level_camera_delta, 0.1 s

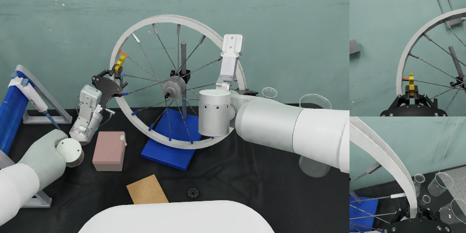R 155 621 645, 37 52 77, 93 -19 -32, 14. L -177 613 733, 41 -32 85, 89 35 -29, 9. Camera 890, -2 74 67, 100 3 0

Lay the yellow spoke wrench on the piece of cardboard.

R500500500500500500486 L499507503507503495491
